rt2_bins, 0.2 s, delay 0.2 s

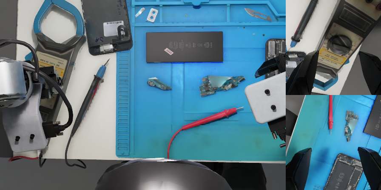R 186 -127 111, -15 39 -91, 93 37 1, 59. L 188 214 76, 2 1 -100, -16 99 0, 55. Camera 146 7 856, 5 6 -100, 4 -100 -6

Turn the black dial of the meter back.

0 128 128 128 128 128 128 68 129 128 128 128 128 129 80
